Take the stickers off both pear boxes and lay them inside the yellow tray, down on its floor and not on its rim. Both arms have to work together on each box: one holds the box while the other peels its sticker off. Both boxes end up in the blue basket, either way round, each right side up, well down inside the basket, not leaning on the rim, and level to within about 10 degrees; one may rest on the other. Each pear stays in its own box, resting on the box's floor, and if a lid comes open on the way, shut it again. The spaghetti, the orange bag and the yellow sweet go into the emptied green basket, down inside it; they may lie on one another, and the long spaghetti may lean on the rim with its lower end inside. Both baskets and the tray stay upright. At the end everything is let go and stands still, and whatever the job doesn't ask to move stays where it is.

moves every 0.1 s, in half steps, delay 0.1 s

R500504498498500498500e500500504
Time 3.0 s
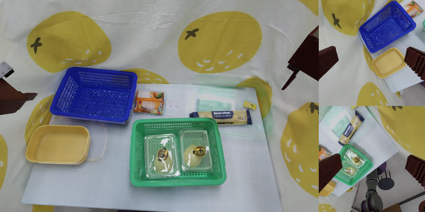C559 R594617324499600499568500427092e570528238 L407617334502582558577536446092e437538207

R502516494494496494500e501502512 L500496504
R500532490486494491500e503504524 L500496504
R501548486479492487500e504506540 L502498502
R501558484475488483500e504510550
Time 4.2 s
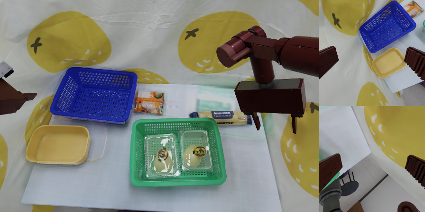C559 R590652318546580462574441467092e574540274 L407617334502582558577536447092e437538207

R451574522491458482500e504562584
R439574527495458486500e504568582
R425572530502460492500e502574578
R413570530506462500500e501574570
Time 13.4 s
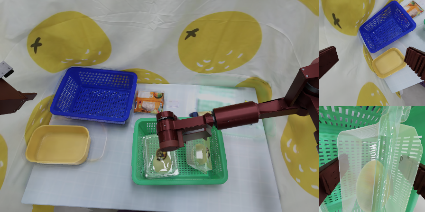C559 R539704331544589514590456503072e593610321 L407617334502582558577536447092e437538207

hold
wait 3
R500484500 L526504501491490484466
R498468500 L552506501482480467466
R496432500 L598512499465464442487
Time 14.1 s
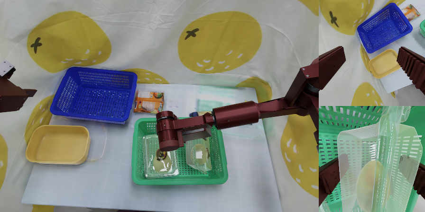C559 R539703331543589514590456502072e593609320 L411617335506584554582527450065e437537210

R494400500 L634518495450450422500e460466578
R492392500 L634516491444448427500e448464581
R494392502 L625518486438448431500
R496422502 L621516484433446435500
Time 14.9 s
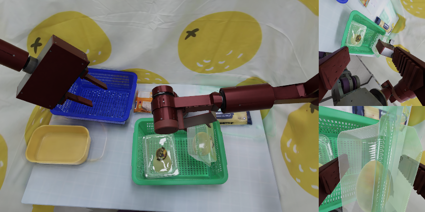C559 R537674331543589514590456503072e594594317 L463623329568573504561440552059e424529246

L578514498412458456500
L558538503424468466500
L544562506436474471500
L522564505465486484500
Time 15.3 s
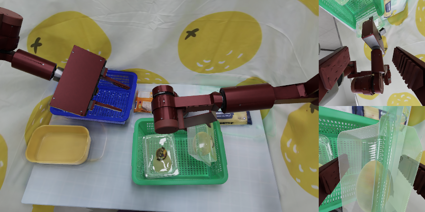C559 R537674331543589514590456503072e594594317 L478629329588546490525472593059e417533269

L506560502490496495500
L502534498
L500510500
hold
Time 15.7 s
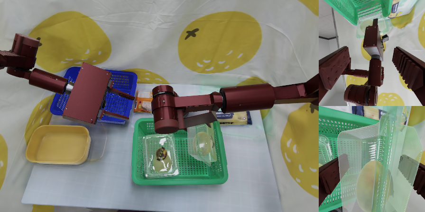C559 R537674331543589514590456503072e594594317 L480639329591541488520482596059e415538281

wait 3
R498500498e498496500
R498500492502504500490e498490496
R499500486502510502490e498482494
R499498480500514504490e500472490
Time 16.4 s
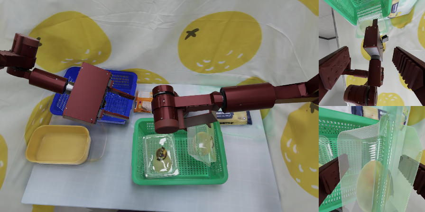C559 R537674330543589514590457500072e594592317 L480639329591541489520482596059e415538281

R497498474500520504490e497462486
R496496468502524506490e495454482
R498496462502528506490e497448478
R500494458502536506490e495440472
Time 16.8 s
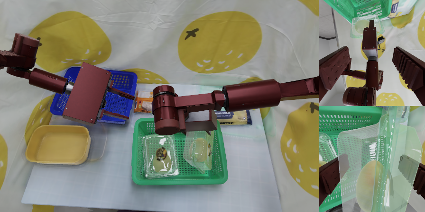C559 R536673324541591508590460485072e593584313 L480639329591541489520482596059e415538281

R498494454502542506490e492438468
R498492450502546504490e492434462
R497490448504552504490e492432458
R497490446504556506490e494430450
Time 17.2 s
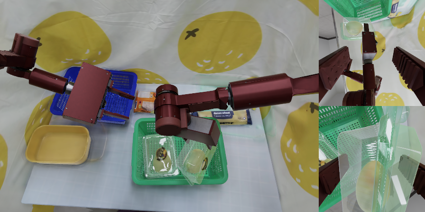C559 R536672313538592496582464455072e591570306 L480639329591541489520482596059e415538281

R493486446506562506490e493426444
R489484448506570504490e489428438
R484482453506572506490e489430434
R476480459508576506490e490432428
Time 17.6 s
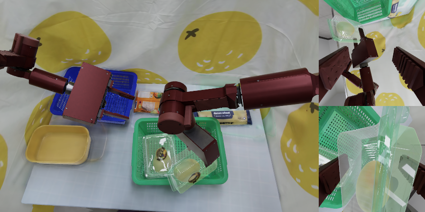C559 R534669301529594482551469420072e590555294 L480639329591541489520482596059e415538281

R472478467508580506490e488438424
R465474474508582506490e488442420
R459470484510586507490e488444417
R458470496510584509490e490450414
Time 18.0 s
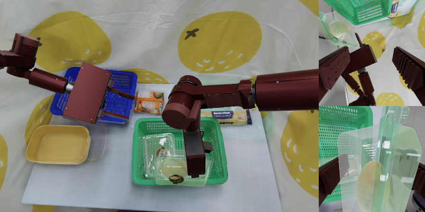C559 R527664294511596475495476403072e587542278 L480639329591541489520482596059e415538281

R454466506509584512490e490456414
R451460518509584516490e490462412
R451456526507582518490e490466414
R456452534507578518490e488472417
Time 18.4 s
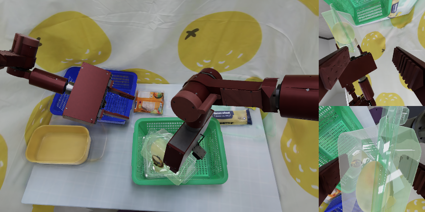C559 R516656296487597481439477424072e585533260 L480639329591541489520482596059e415538281

R458448540507574520490e488478420
R464446542505568520490e490484426
R468444546503564522490e491488432
R474446545503556522490e491492438
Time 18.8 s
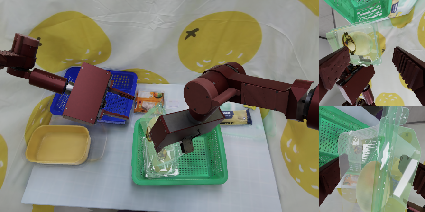C559 R508646304467594497412468466071e583529244 L480639329591541489520482596059e415538281

R480450541503548520490e491494444
R486456533503538516490e494496454
R489462529503532514490e496498462
R493472522503522512490e497498474
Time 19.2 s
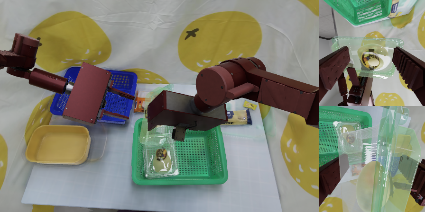C559 R503636312456589512410456496072e581527234 L480639329591541489520482596059e415538281

R497484512502512506490e499500484
R498494504e500500494
hold
hold
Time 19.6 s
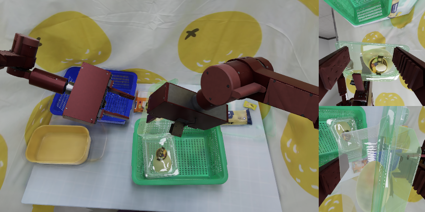C559 R503633314454587516412453503072e581527231 L480639329591541489520482596059e415538281

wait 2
R500524500
R500548500
R502560500
R500560500e502504544
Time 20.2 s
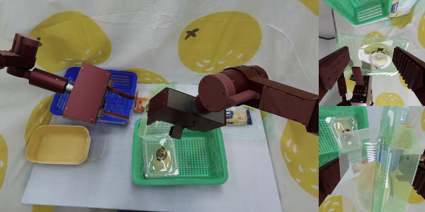C559 R503639314454587517412453503072e580527233 L480639329591541489520482596059e415538281

R500536498e507502530
R500510498
hold
hold
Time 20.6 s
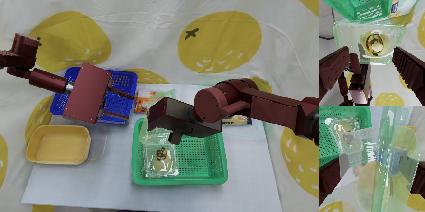C559 R503646314454587516412453503072e580528238 L480639329591541489520482596059e415538282

hold
L510502500
L520506501
L536510502
L548514502502500500500
L550520498
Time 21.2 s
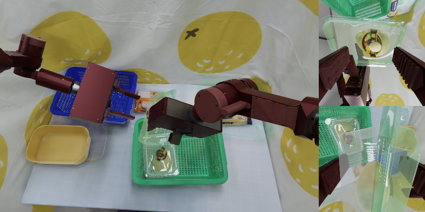C559 R503646314454587516412453503072e580528238 L486640330591540489520481596059e417538282

L548522494
L536516494
L526512497
L516508497
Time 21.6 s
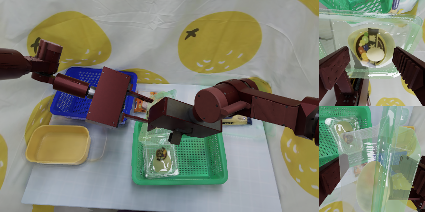C559 R503646314454587516412453503072e580528238 L495644329591540489520481596059e422540283

L510506498
L504502500e490500504
Le488498505
L502500500500500500460
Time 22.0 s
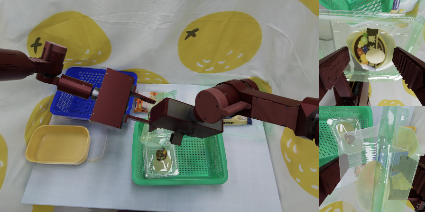C559 R504646314455588516411454503071e580528238 L496645329591541489520481596059e423540284

L502500500500500500460
L500500500500500500460
L500500500500500500460
L500500500500500500460
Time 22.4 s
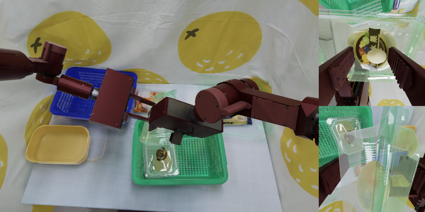C559 R504646314455588517412454504071e580528238 L496645329591541489520481596045e422540284

L494496500
L486494503
L474488503
L464484504
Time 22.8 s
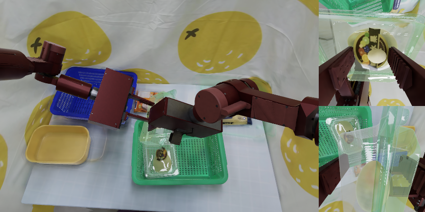C559 R503646314454587517412453502071e580528238 L495644328591540489520481596045e421540284

L454480506
L446476509
L456480506
L470486503
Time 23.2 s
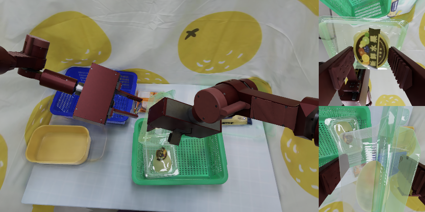C559 R502646314454587516412453503071e580528238 L485640330591541489520481596045e416538282

L484492503
L496498502
hold
hold
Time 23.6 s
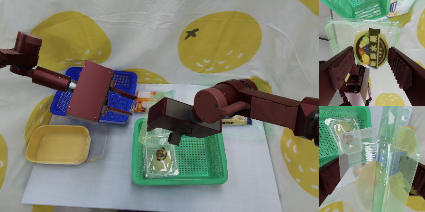C559 R502646314454587516412453503071e580528238 L482639331591541489520481596045e414538282

L497504522498490500490
L494508542496478500490
L487516591490456502490
L482522629486436503490
L473526636484430503490
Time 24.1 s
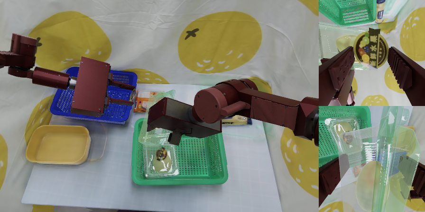C559 R502646314454587516412453503071e580528238 L480641345591541510496486599045e414538282

L464528630482430501490
L442528621482428499490
L423532612480426495490
L403538605476422493490
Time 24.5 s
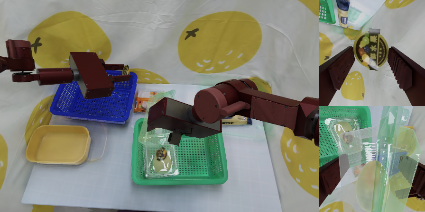C559 R502646314454587516412453503071e580528238 L470647373574545549445499583045e416538282

L391540600474418491490
L381544568473418489490
L374548544471420487490e502500500
L373548524473420485490e502500500
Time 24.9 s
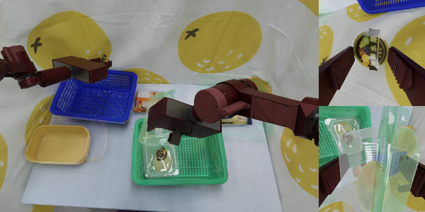C559 R502646314454587516412453503071e580528238 L446656390538555574408517535045e419539282

L372552508473418483490
L379554478471418479490
L382554454471416479490
L390556427469412480490
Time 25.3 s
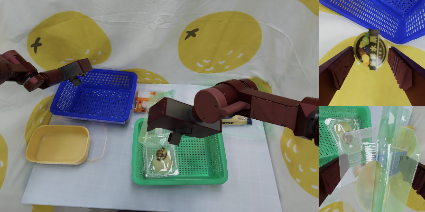C559 R502646314454587516412453503071e580528238 L419668389499569573410531469045e421539283

L399556409467408478490
L426552390469410476490
L450546380471414475490
L476544373469418476490
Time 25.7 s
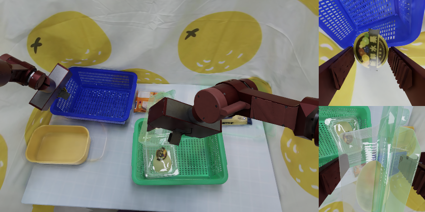C559 R502646314454587516412453503071e580528238 L399680368472586543457528414045e424540282

L496542374469422478490
L523544367467418476490
L545546366467418476490
L541562394473438481490
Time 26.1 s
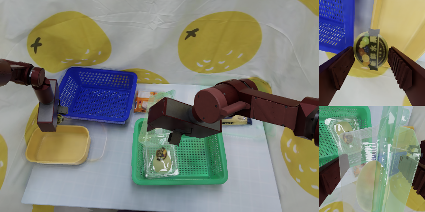C559 R502646314454587516412453503071e580528238 L401688340474597503521508402045e423541284

L528576424481458485490
L514594461492478492490
L503612486498492498490
L502602494
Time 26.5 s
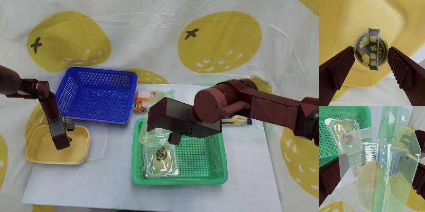C559 R502646314454587516412453503071e580528238 L406706327484598486546495411045e420549296

L500582496
L500552498
L500526496
L500510498498500500517
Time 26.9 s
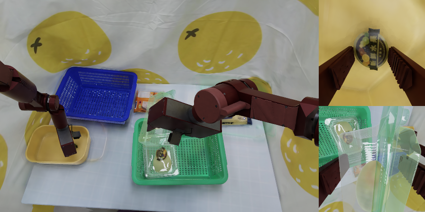C559 R502646314454587516412453503071e580528238 L406721326484598486546494412045e420559307

L500502498498500500517
L500500500500500500512
hold
hold
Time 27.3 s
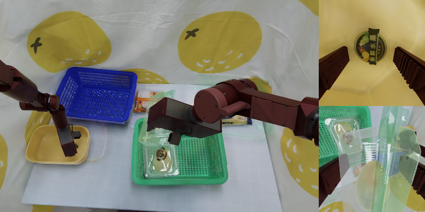C559 R502646314454587516412453503071e580528238 L406721327484598486546494411061e420560307

hold
L500474500
L500448500
L500402502500500500531
L500364504502500500531
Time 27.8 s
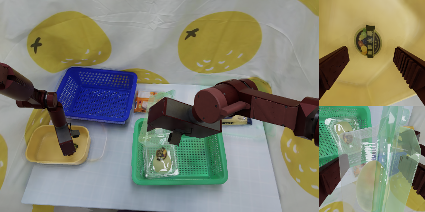C559 R502646314454587516412453503071e580528238 L406713326485598484547493412071e420555303

L500388506502500500511
L500426504
L500464500
L500490500
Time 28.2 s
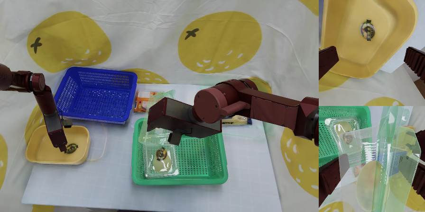C559 R502646314454587516412453503071e580528238 L406693327485598485547494412092e420543288

hold
hold
R498498506494504504490e503500512
R497494520481512511490e506504538
R494488538465522518490e509510570
